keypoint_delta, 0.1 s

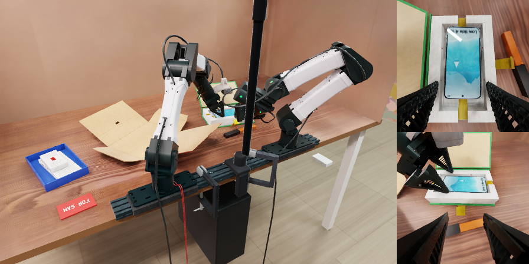R 179 485 998, -24 58 78, 96 0 29, 56. L 91 514 1104, 50 85 14, 25 1 -97, 83. Camera 565, 0 49 87, 100 0 0

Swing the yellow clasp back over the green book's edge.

R500500500500499500500500500 L497466500500501497496500505
